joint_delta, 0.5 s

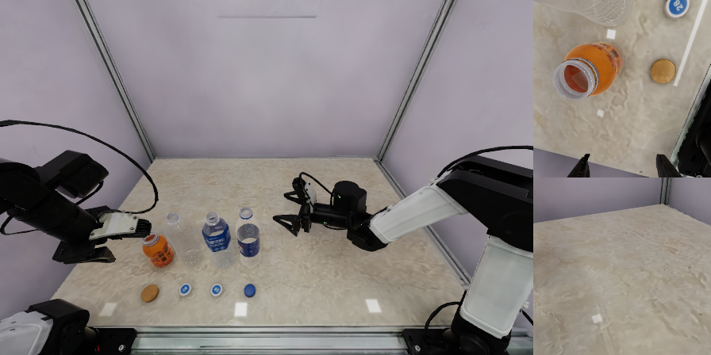R joints 40 107 38 58 -27 -5, 305 -43 129, 37 91 -17, 92 -38 -1, 93. L joints -16 55 55 -80 1 63, 151 351 168, 16 -5 -99, -97 -18 -14, 46. Camera -86 2 574, 76 0 -65, 0 -100 0

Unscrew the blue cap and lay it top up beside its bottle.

R500500500500500500501 L505495501493501498501
